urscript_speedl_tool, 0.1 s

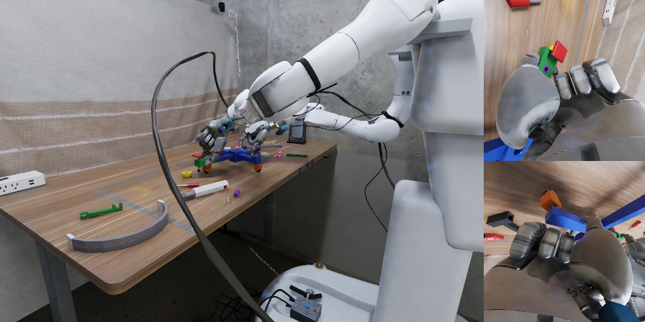R 20 268 1110, -29 91 -31, 73 -1 -69, 24, tips -48 -145 233, -46 -178 233, -20 -142 134, 1 -143 131, 21 -149 123. L -145 270 957, -53 70 -48, -68 -1 73, 32, tips -66 145 219, -66 188 220, -32 149 122, -11 151 120, 9 157 112. Camera 329, 0 27 96, 100 0 0

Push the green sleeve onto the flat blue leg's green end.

speedl(in_tool([0.000, 0.000, 0.000, 0.00, 0.00, 0.00]), a=5) # right
rq_move(255) # right
set_thumb([0.000, 0.000, 0.000]) # right
set_index([0.000, 0.000, 0.000]) # right
set_middle([0.000, 0.000, 0.000]) # right
set_ring([0.000, 0.000, 0.000]) # right
set_little([0.000, 0.000, 0.000]) # right
speedl(in_tool([-0.015, -0.010, 0.008, 0.02, -0.01, 0.02]), a=5) # left
rq_move(255) # left
set_thumb([0.000, 0.000, 0.000]) # left
set_index([0.000, 0.000, 0.000]) # left
set_middle([0.000, 0.000, 0.000]) # left
set_ring([0.000, 0.000, 0.000]) # left
set_little([0.000, 0.000, 0.000]) # left
